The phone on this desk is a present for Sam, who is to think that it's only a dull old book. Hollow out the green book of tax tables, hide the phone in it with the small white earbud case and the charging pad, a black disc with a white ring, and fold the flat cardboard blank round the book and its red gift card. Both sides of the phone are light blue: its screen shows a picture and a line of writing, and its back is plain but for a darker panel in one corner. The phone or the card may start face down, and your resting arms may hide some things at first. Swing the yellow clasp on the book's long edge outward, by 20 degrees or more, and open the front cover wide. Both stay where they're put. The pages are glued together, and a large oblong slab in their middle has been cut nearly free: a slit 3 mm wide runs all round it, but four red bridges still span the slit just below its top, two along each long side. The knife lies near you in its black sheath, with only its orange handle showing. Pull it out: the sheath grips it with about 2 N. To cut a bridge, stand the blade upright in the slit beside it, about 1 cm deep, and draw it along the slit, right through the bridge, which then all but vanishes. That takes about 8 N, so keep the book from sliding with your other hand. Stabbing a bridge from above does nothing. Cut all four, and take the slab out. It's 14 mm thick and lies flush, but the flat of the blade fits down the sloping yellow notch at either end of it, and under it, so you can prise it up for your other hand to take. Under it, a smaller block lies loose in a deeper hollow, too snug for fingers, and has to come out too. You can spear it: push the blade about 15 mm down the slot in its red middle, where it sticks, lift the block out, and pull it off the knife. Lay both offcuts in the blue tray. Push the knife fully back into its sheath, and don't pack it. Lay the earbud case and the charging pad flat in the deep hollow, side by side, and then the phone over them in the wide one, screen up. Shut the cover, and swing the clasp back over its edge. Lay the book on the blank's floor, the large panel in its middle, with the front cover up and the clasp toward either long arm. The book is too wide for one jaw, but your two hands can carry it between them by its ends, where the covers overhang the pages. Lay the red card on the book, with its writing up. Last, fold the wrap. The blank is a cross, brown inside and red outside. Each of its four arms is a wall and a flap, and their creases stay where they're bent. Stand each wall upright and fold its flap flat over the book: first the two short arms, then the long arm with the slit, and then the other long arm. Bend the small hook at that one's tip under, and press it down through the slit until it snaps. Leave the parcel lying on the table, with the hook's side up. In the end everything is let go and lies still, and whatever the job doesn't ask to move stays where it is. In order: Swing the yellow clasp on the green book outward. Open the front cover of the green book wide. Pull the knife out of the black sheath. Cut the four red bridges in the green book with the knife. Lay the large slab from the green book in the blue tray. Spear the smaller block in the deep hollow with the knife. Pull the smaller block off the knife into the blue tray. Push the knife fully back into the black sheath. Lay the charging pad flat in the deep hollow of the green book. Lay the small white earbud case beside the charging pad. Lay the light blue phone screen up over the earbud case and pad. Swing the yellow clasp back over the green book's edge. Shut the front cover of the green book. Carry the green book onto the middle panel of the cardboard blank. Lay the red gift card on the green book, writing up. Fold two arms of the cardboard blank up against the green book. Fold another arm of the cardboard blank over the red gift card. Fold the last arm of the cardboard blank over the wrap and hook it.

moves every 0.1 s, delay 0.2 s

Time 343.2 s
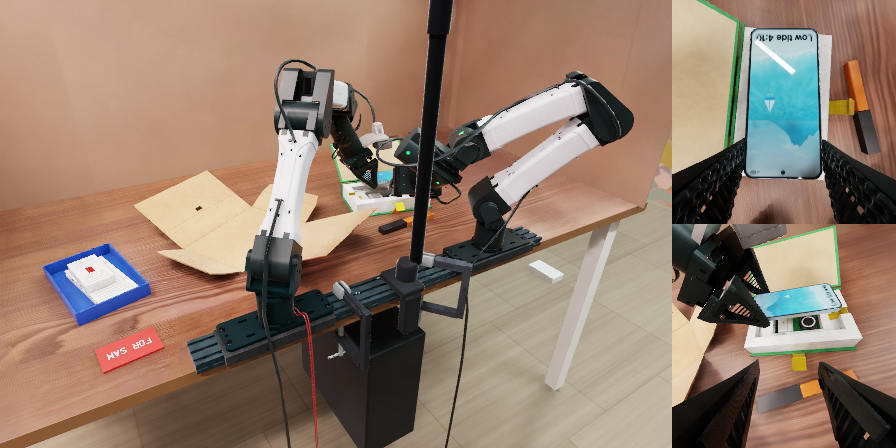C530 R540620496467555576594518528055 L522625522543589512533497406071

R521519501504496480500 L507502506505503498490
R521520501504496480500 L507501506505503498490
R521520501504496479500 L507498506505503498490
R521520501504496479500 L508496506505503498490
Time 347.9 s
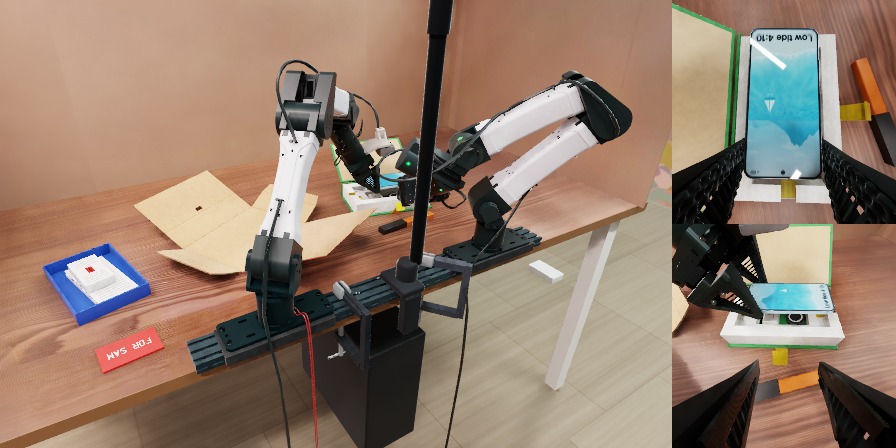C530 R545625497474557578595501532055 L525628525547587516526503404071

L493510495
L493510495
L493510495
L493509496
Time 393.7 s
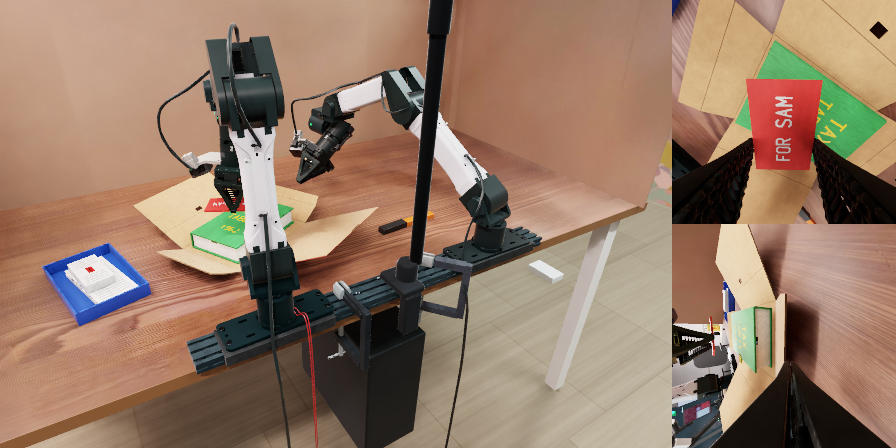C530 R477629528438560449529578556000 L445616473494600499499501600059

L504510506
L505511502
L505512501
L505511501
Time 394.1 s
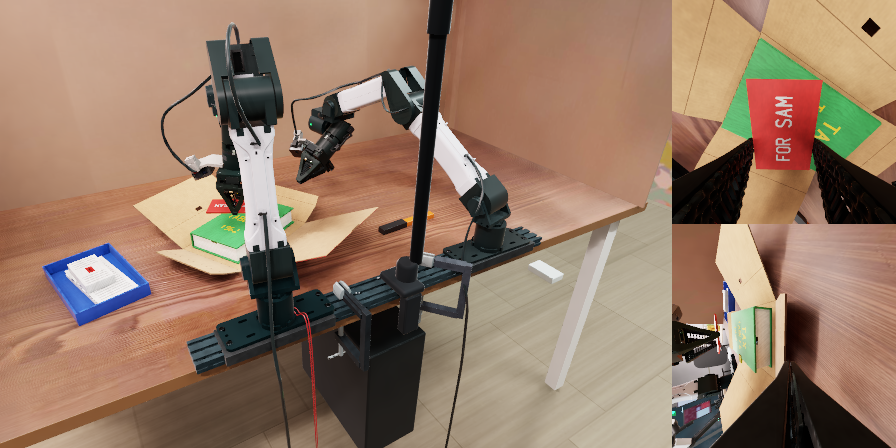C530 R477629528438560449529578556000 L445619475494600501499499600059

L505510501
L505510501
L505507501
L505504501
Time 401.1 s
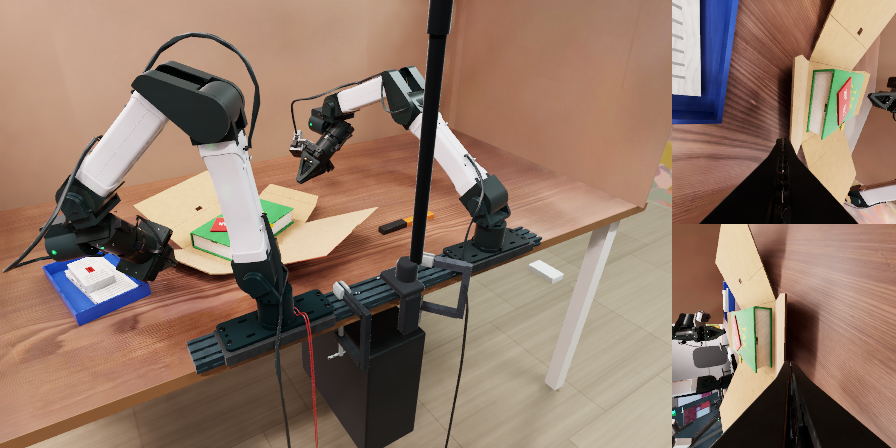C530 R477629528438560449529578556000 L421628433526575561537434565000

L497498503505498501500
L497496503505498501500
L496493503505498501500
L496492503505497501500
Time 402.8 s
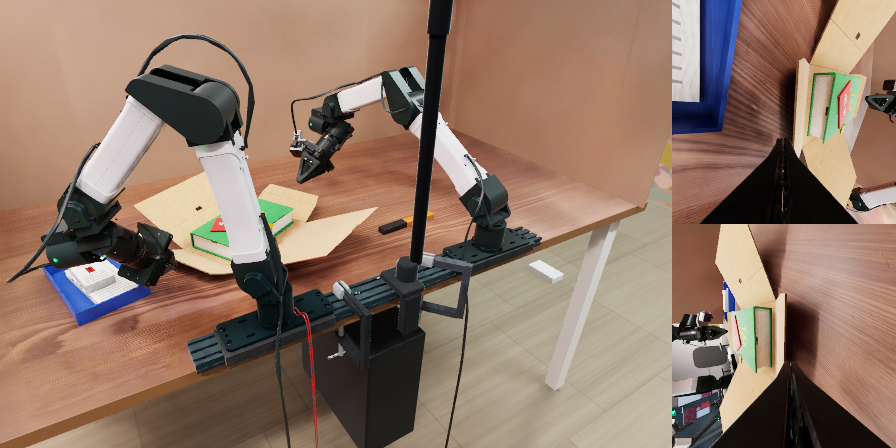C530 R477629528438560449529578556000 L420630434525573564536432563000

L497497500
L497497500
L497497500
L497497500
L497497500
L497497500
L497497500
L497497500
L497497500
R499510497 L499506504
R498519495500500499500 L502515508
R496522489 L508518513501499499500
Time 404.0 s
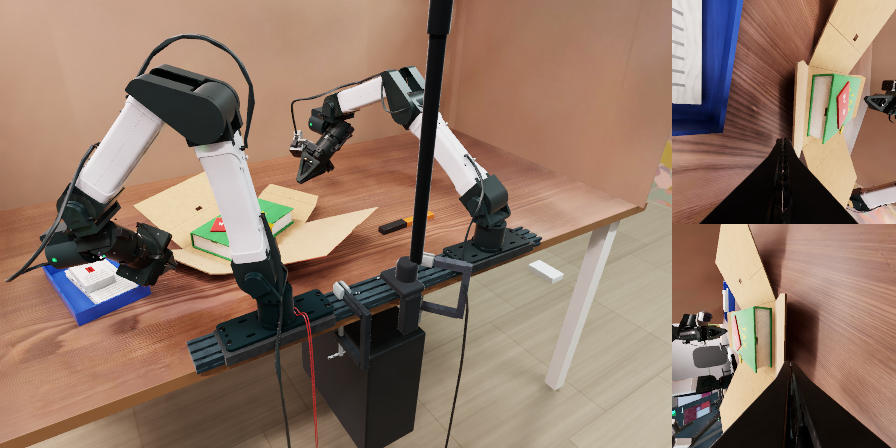C530 R477629529438560450529577556000 L419629434524573564537432563000

R493520484 L519519516501499494500
R491507480493500500500 L524508519505500489500
R488492474489500502500 L523498519510500486500
R484478471485499507500 L521490519514500485500
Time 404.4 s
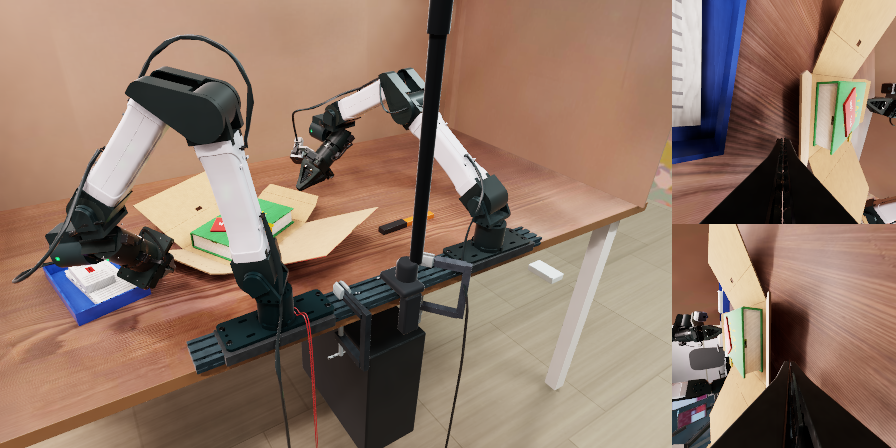C530 R477635527437560450530578555000 L419633437520572566540432562000

R483470469481499510500 L521486520517501484500
R480464467481499512500 L517483522520501486500
R480462466482499512500 L513482523521501489500
R483464470486498509500 L509486519517501493500
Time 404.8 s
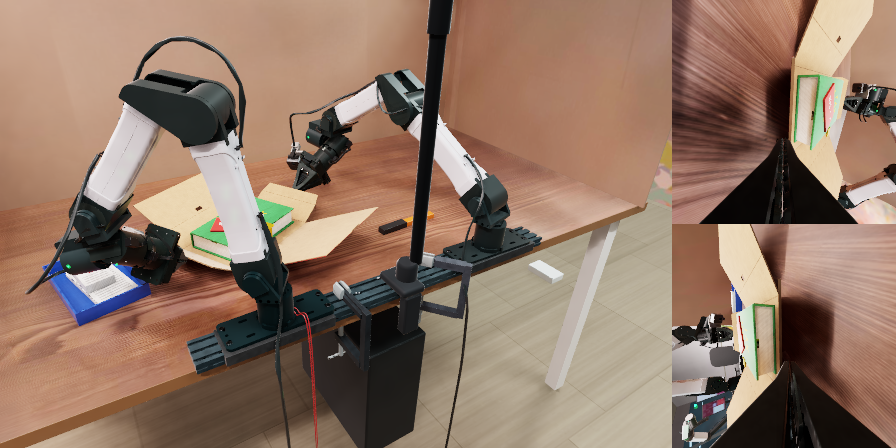C530 R473633521433548443525587543000 L424629441530558576528419551000

R484461472491498507500 L508487519514501494500
R484460476496499506500 L509487519512501494500
R485461476498498505500 L509488519511501494500
R488463478498498504500 L508491515509501495500
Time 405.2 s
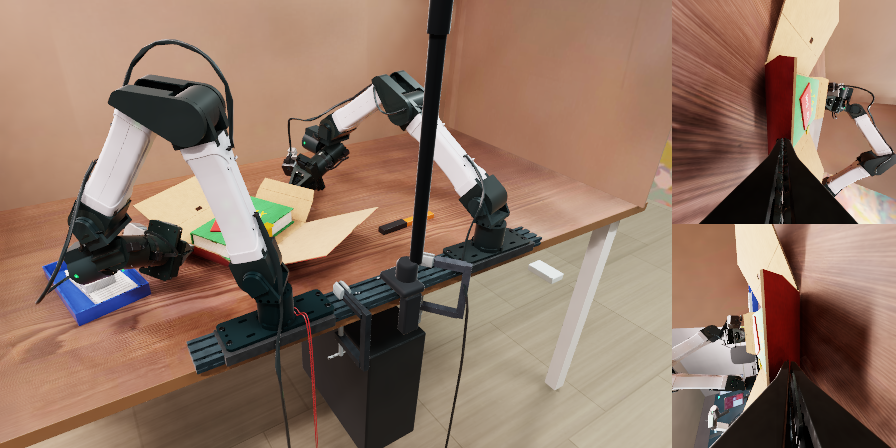C530 R470631515431539439522592534000 L426625446533545583523411539000

R491468483498498505500 L508494514506501495500
R493471488499498505500 L509495513504501496500
R494472489499498505500 L510496513502501496500
R494472490500498505500 L511496512501500496500
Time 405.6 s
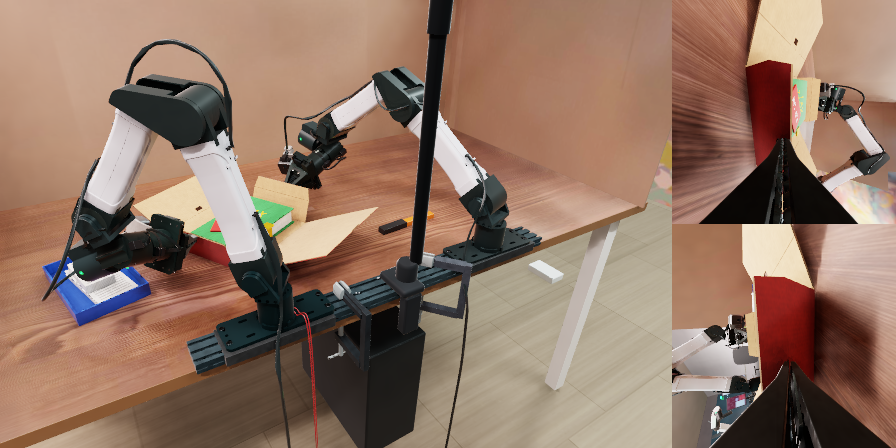C530 R468629512431538438522592532000 L427622449534539585522408533000

R494472489500498505500 L513495511501500495500
R494472489500497506500 L514495510501500495500
R494472489500497506500 L513496508501500495500
R494472490501497506500 L512497506500500495500
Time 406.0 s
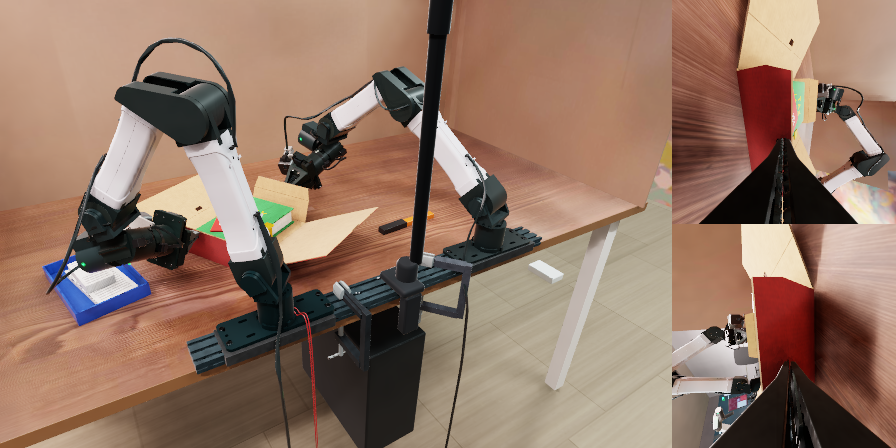C530 R468629512431538439523592532000 L428622452534539586522408533000

R494472490501497506500 L511497504500500496500
R493472490501497506500 L511498504501501496500
R493472490501497506500 L510499503501501497500
R493472490501497506500 L510499503
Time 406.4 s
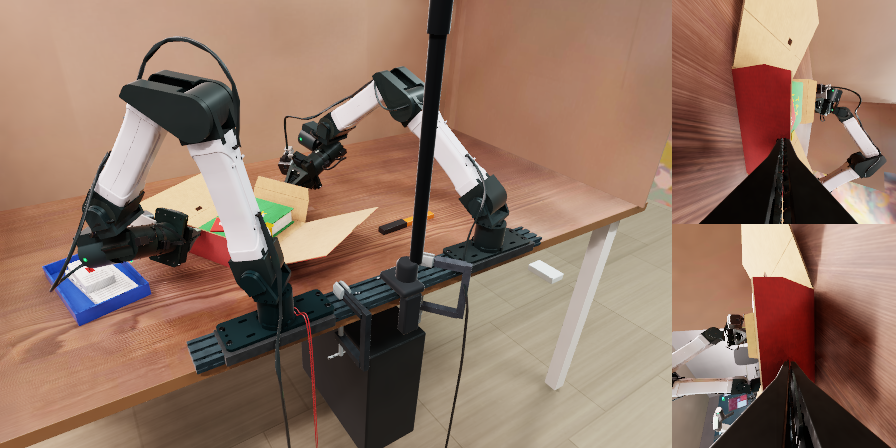C530 R468629512431538439523592532000 L428621452534539586521408533000

R493472490501497506500 L510500503
R494472490501497506500 L510500503
R494475491500497505500 L510500503
R496483494500498504500 L510499503
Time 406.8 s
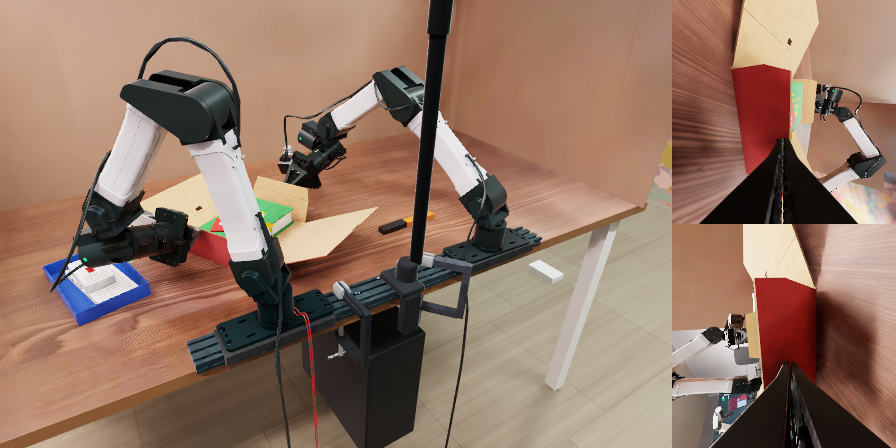C530 R467626511431537438521592532000 L428621452534539586521408533000

R497491497 L510500503
R497493499 L508500503
R497493499 L507500502
R497493499 L507500502
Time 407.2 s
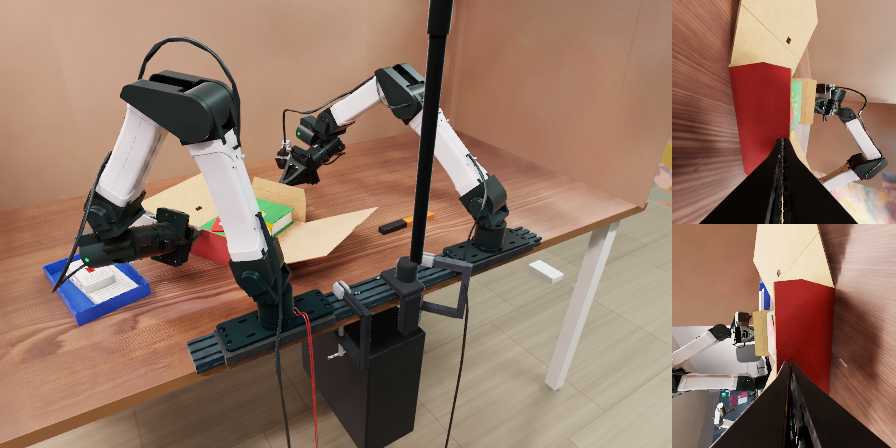C530 R467624510431536437519593532000 L429621452534538586520408532000

R497493499 L507500502
R497493499 L507500502
R497493499 L507500502
R498494499 L507500502
R498494499 L507500502
R498495500 L505500501
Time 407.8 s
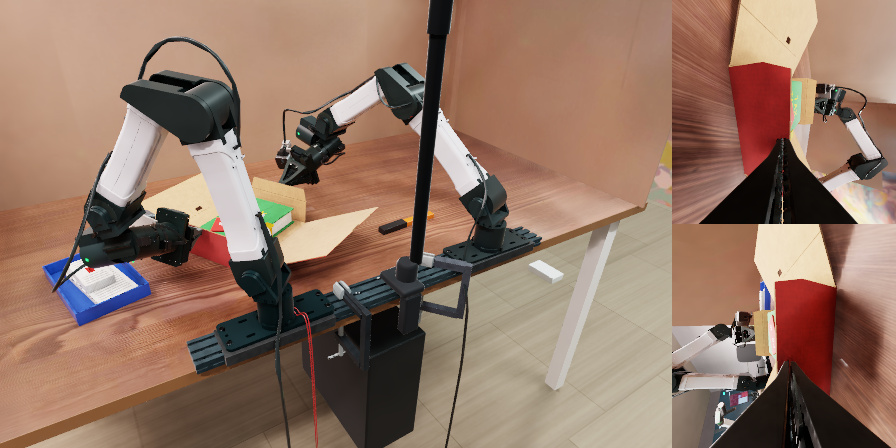C530 R467623510431535436519593531000 L429621453535537586520407532000

R499498502 L503500501
R500499502
R500500502
R500500502
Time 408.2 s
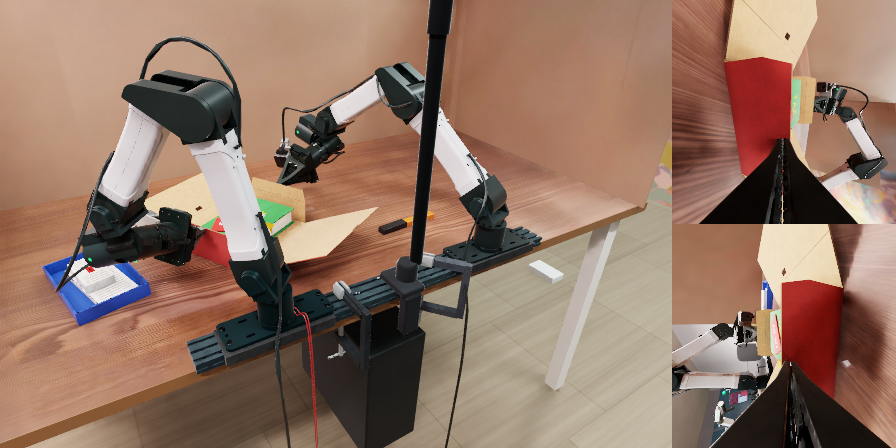C530 R467622509431535436517593532000 L430621453535537586519407532000

R500500502
R500500502
R500500502
R500500502
R500500502
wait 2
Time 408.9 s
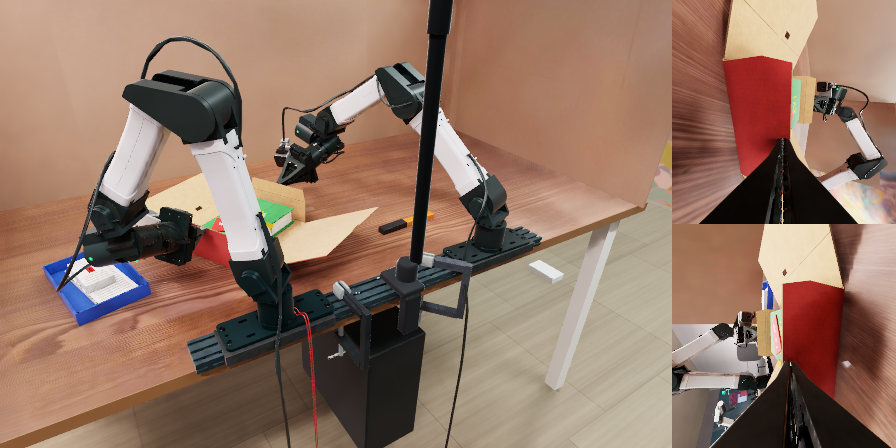C530 R466622509431534436517593532000 L430621453535537586519407532000

R497502495 L505502506
R494503488499499500500 L510504513500501499500
R495507479497499497500 L514507516498500496500
R496513475495499494500 L515510516496499494500
R500515480495500493500 L511508510495498493500
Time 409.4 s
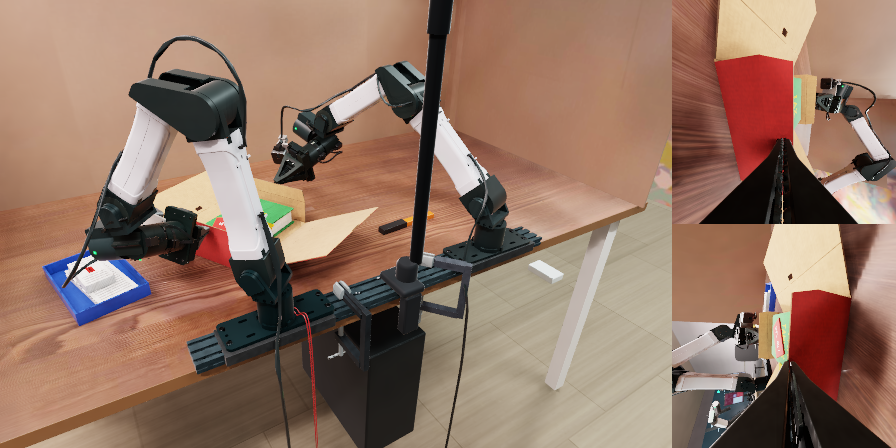C530 R464620508430533437512593535000 L433622457535537586524408530000

R502521483495501491500 L509512505493498492500
R502525485497502490500 L505516501493498494500
R502528485497502490500 L504519499493499496500
R503528486497502489500 L504519498493499496500
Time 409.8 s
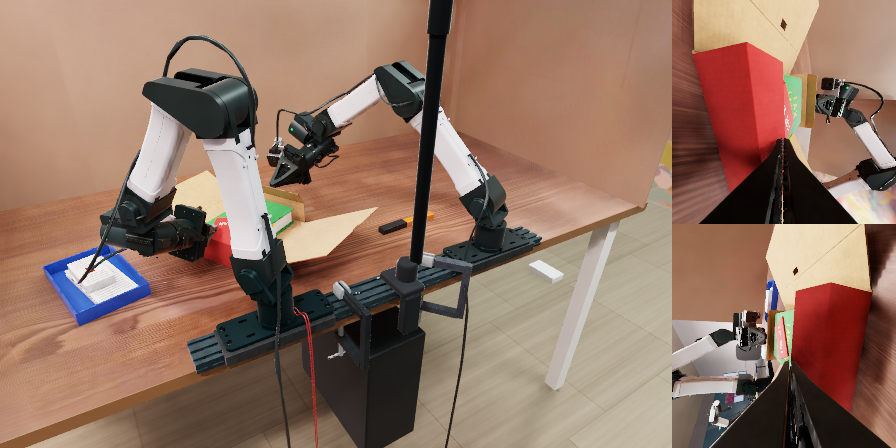C530 R462621504430532436512593534000 L435624460535537586522408531000

R505529489497502489500 L503517497493499497500
R506530492498502490500 L503516497493500497500
R506532494499502490500 L502515496493500497500
R507534495499502490500 L502515496493500498500
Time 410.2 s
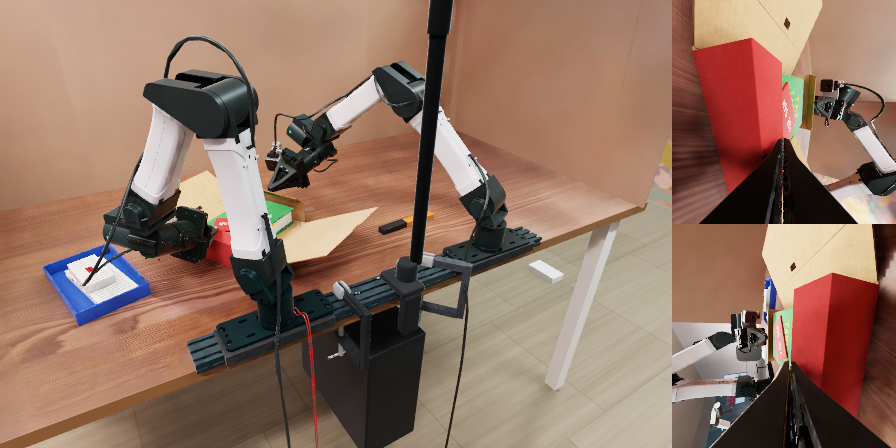C530 R461622503431533436514593533000 L435625461535537586521408532000

R507536495499502489500 L502515496494500498500
R507537495499502489500 L502515496494500498500
R507536495499502489500 L502515496494500498500
R507536495499503489500 L502515496494500498500
R507536495499502489500 L502515496494500498500
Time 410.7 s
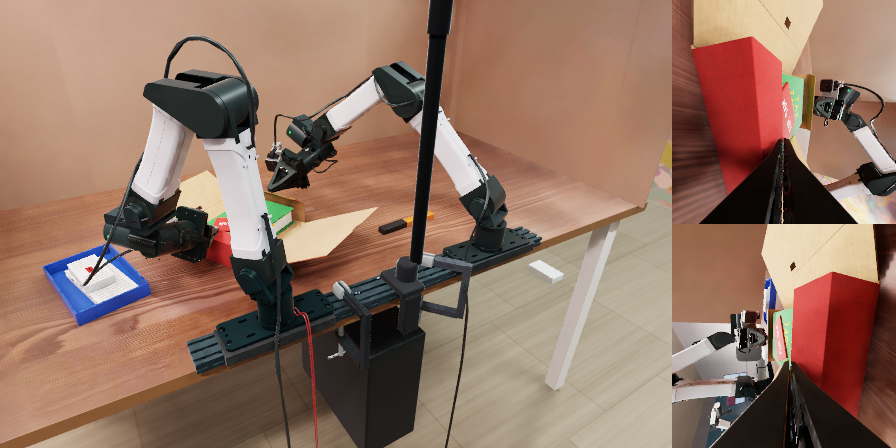C530 R461623502430533436514593533000 L435625461535537586520408532000

R507536496499502489500 L502515496494500498500
R508535497499502489500 L502514496494500498500
R507534497499502489500 L501512496494500499500
R507534496499502490500 L501509497495500500500
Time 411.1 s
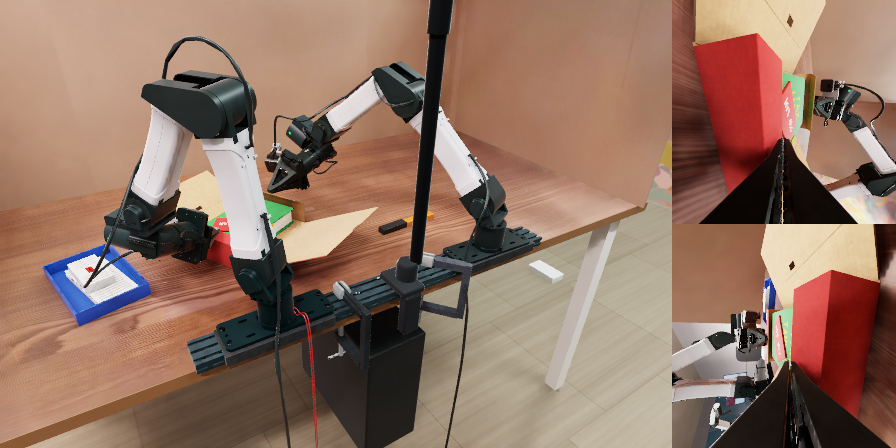C530 R461623502430533436514593533000 L436626461536538586519407533000

R507534497499502490500 L500508497496500500500
R507534497499502490500 L500508497496500500500
R507534497499502490500 L500508497496500500500
R507534497499502490500 L500507497496500500500
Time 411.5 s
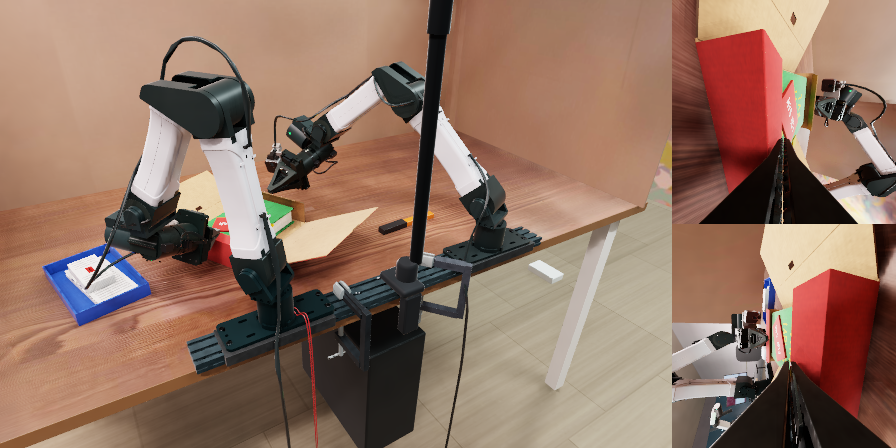C530 R461623502431534436515593533000 L436626461536538585518407533000

R507534497499502490500 L500507497496500500500
R507534497499502490500 L499506497496500501500
R507533497499502490500 L499506498496500501500
R506529497499502492500 L499506498496500501500
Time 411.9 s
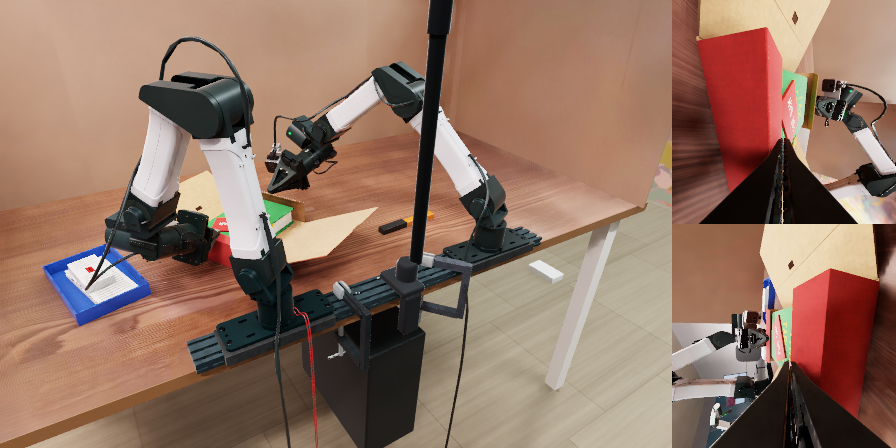C530 R462624502431535437516593533000 L436626461536538585518408533000

R505523498499502493500 L499506497496500501500
R504519500499501494500 L500506497496500501500
R504516501499501495500 L499506498497500501500
R503516501499501496500 L499506498496500501500
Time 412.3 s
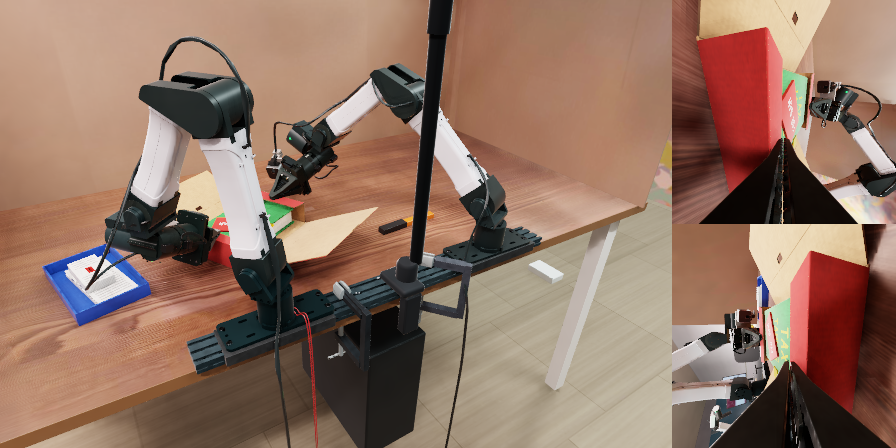C530 R462627501432536437519593533000 L436626461536538585518408533000

R502515502500501497500 L500506497496500501500
R502515502500501497500 L500506497496500501500
R502515501500501497500 L499506497496500501500
R502515501500501497500 L499506498496500501500
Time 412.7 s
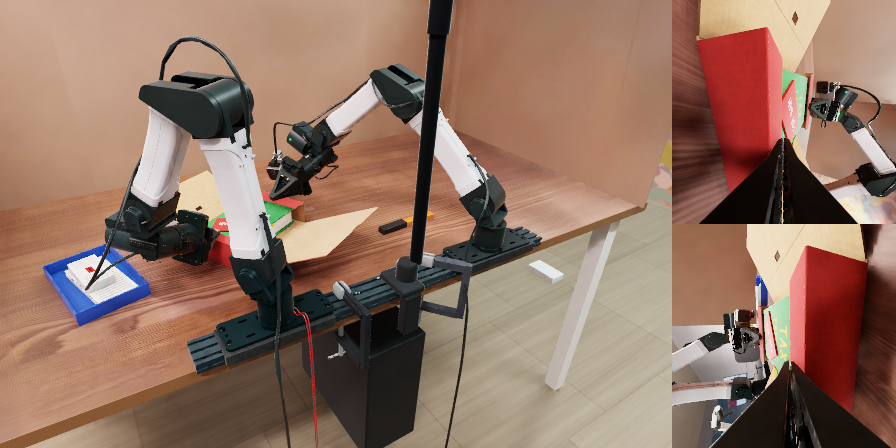C530 R463628501432537437520593532000 L436626461536538585518408534000

R502515501500501497500 L499506498497500501500
R502515501500501497500 L499506498496500501500
R503501503 L496490492498500501500
R503486504500500499500 L492475486500500501500
R506481512 L477473479503500505500
R507476522503500504500 L460472476507500513500
R505473527505500507500 L456479478509500516500
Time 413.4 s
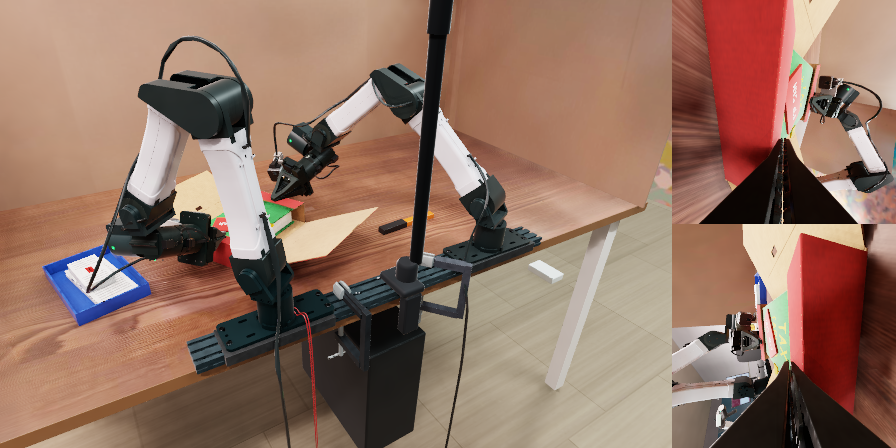C530 R465628499435538435526592529000 L439624455542540581507409541000

R509472536506500510500 L454485488508502516500
R514473541506500510500 L449486498507503514500
R513478537505500511500 L453487503506502512500
R519483527506499512500 L453488508505500509500
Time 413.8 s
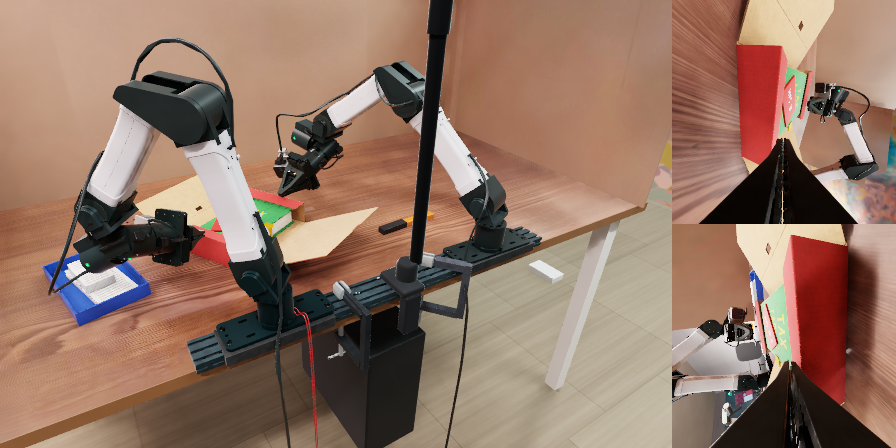C530 R470624504436541435530591529000 L427620450542541581513409539000

R526485516505499511500 L453488512503499507500
R529486510504499510500 L452487514503499505500
R535483504503499509500 L454487516502499503500
R536474501505499511500 L457489520502500502500
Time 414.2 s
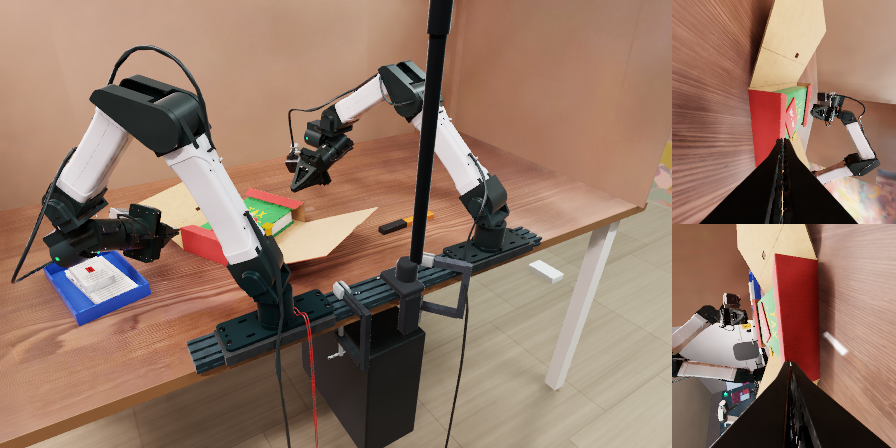C530 R478628509437542435529591530000 L414620452541543580520410539000

R535470500507499512500 L458489521501499502500
R535471498507500513500 L458489523501499502500
R536475495506500512500 L458490524501499501500
R535477494505500511500 L460491524
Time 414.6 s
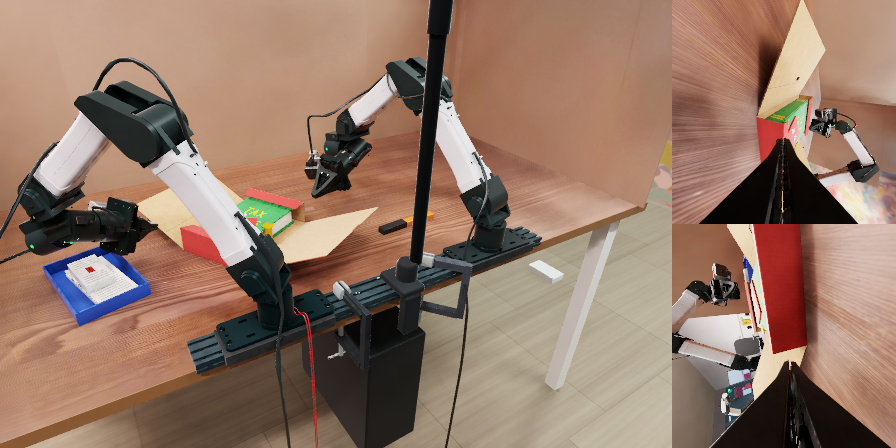C530 R491628505438541434528591530000 L402620458542546578523411540000

R534477492505500511500 L462493526501499500500
R533478491505500512500 L463493528501499501500
R532478490505501512500 L464493529501500501500
R530479489505501512500 L468497528501500500500
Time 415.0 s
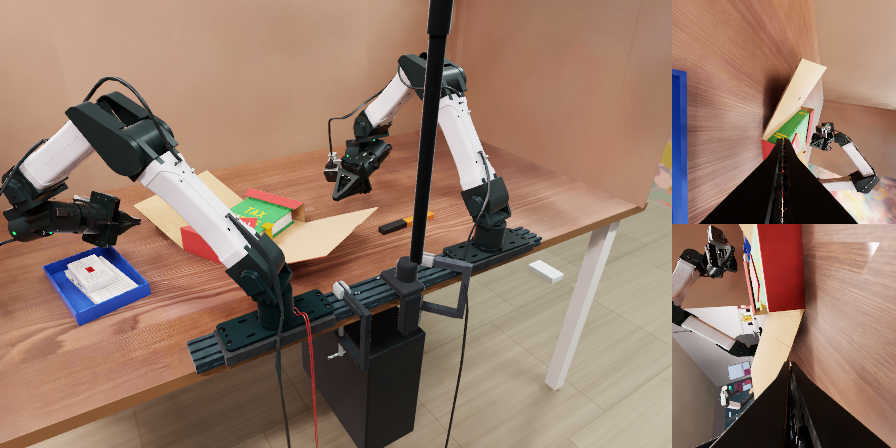C530 R505627499438539432527592528000 L390621465543549576524413542000

R530479486505501512500 L471501528501499501500
R528480486505502511500 L475503527
R525483486506502511500 L481507521502498500500
R521486488505502511500 L486509515502498500500
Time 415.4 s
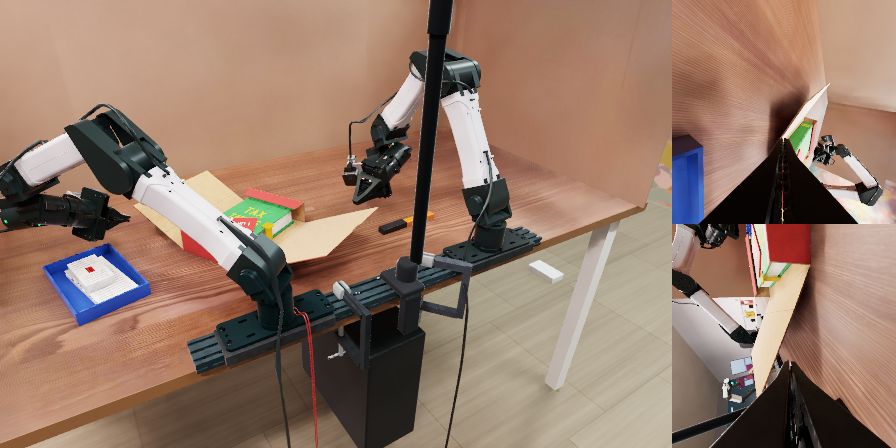C530 R517625490438536431524593527000 L382625474545552573526414544000

R517488491505502510500 L489511509503498500500
R512489495505503510500 L489507507504498501500
R506492501505503509500 L490498507504498501500
R502496505505503509500 L490491507505498502500
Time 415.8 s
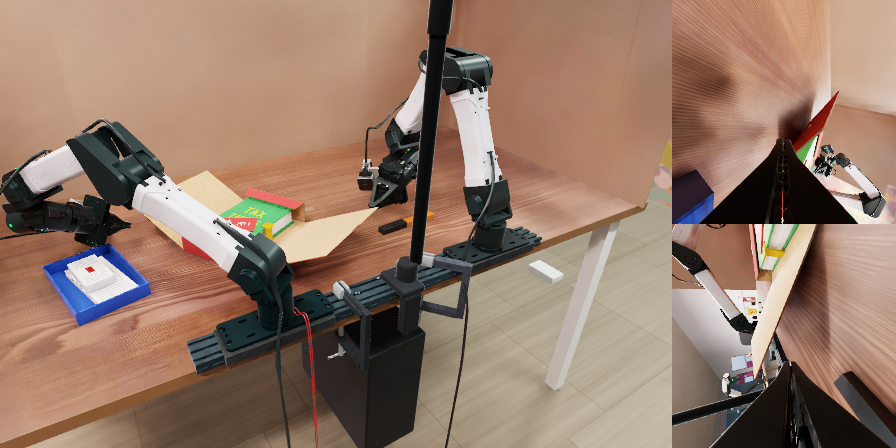C530 R525625484437534430521594527000 L381632476546552572524415547000

R499499508505504508500 L491488506505498502500
R499500508504504507500 L492488506505498502500
R499500508502504506500 L492487506506498502500
R498501508502504505500 L492488506505499502500
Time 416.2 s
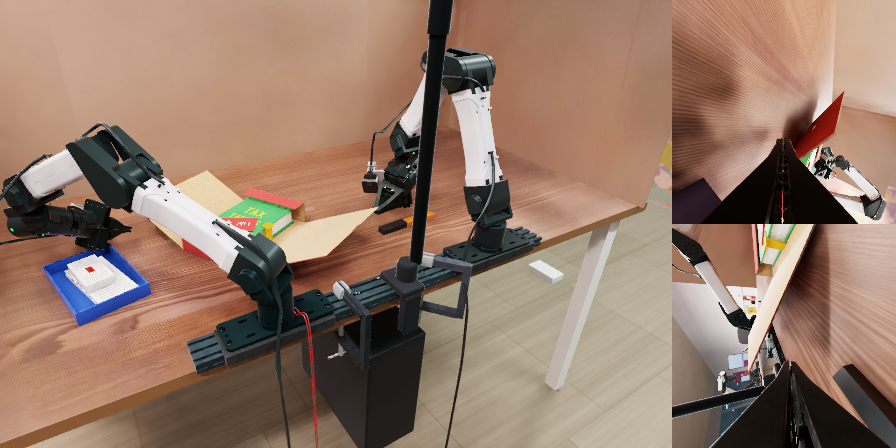C530 R526627482437534431518594530000 L380633476546553571524415547000

R498503508501504505500 L492487506505499501500
R498501507501504505500 L492488506506498502500
R498499508501504505500 L494489505506498502500
R497496509501504505500 L495489505505499501500
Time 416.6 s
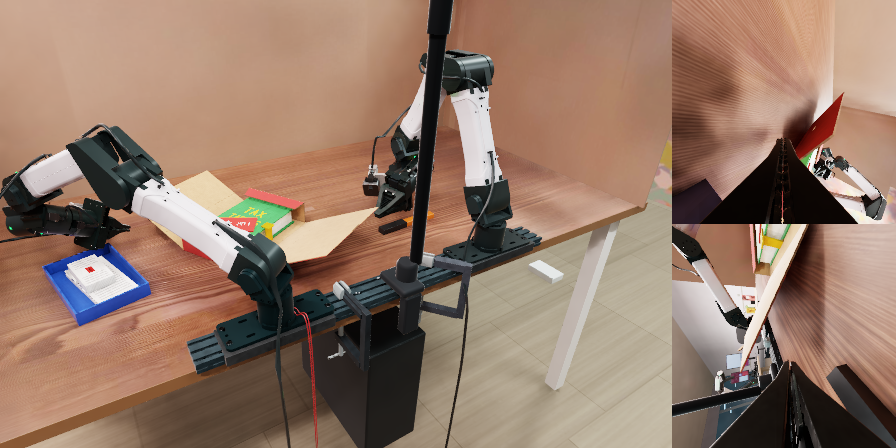C530 R527630482437534430518594530000 L379633476546553572525415547000

R497494510501504505500 L496487504505499500500
R497494510501504505500 L495487505505498501500
R496494510502504505500 L494487505506499501500
R496493510501505504500 L495487505505499501500
